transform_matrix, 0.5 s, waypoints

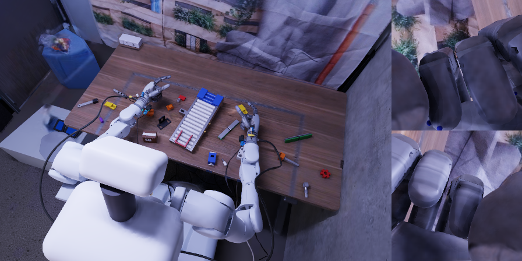R 660 -187 115, 52 85 5, -76 43 49, 95, tips -64 -110 239, -62 -225 237, -19 -135 144, 4 -133 146, 21 -137 140. L 649 204 159, 37 -93 5, 83 31 -46, 94, tips -94 111 214, -99 227 211, -35 142 114, -14 142 110, 7 145 107. Camera -170 -242 1221, 48 18 -86, 34 -94 0
right matrix: -0.398 -0.757 0.519 0.660 0.298 0.429 0.853 -0.187 -0.868 0.494 0.055 0.115; gripper: 0.095; thumb: -0.064 -0.110 0.239; index: -0.062 -0.225 0.237; middle: -0.019 -0.135 0.144; ring: 0.004 -0.133 0.146; little: 0.021 -0.137 0.140
left matrix: -0.415 0.830 0.373 0.649 -0.216 0.309 -0.926 0.204 -0.884 -0.465 0.051 0.159; gripper: 0.094; thumb: -0.094 0.111 0.214; index: -0.099 0.227 0.211; middle: -0.035 0.142 0.114; ring: -0.014 0.142 0.110; little: 0.007 0.145 0.107

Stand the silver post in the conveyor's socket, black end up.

left matrix: -0.378 0.881 0.284 0.641 0.051 0.326 -0.944 0.234 -0.925 -0.342 -0.168 0.149; gripper: 0.083; thumb: -0.092 0.118 0.216; index: -0.096 0.221 0.214
